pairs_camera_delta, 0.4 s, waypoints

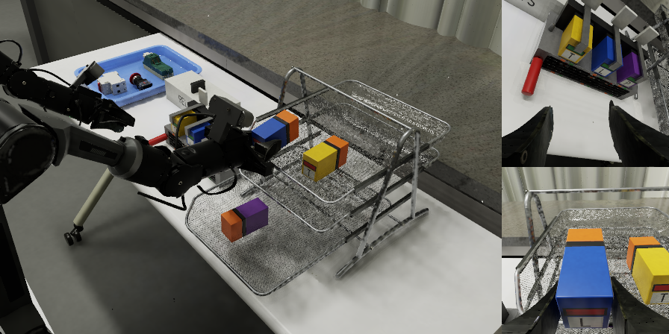R 28 -50 883, 72 -26 64, 68 46 -57, 36. L -275 -97 1078, 78 30 55, 59 -9 -80, 51. Camera 704, 1 -79 -61

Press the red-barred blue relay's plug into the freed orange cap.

R: position x=+36 y=-3 z=+29 rotation rx=-3.0 ry=-1.9 rz=+4.4 grip=-16 | L: position x=-4 y=+19 z=+36 rotation rx=+19.4 ry=-2.3 rz=+2.8 grip=-6
